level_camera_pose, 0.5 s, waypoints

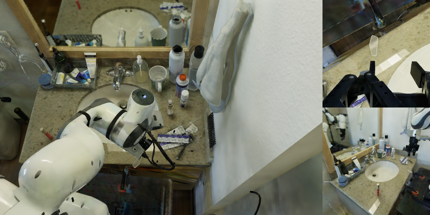R -117 1002 352, -17 98 -9, -84 -10 54, 57. Camera 1186, 0 89 46, 100 1 0
R471751338483598491416490554057

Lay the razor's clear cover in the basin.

R473770335488598487419498558057
